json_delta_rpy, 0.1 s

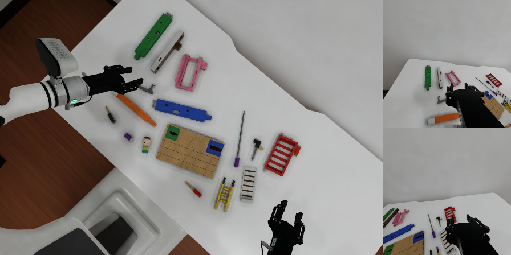R 396 -284 190, 84 15 -52, 8 -99 -15, 46. L 375 254 186, 75 -22 -62, -8 -97 24, 46. Camera 319 -14 843, 9 9 -99, 68 -73 0

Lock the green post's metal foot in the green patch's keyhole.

{"right": {"position": {"x": -9.2, "y": 6.1, "z": 3.2}, "rotation": {"roll": -0.2, "pitch": 3.2, "yaw": 1.3}, "grip": 0.72}, "left": {"position": {"x": -10.3, "y": -4.8, "z": 4.0}, "rotation": {"roll": 0.6, "pitch": 3.4, "yaw": -1.4}, "grip": 0.73}}
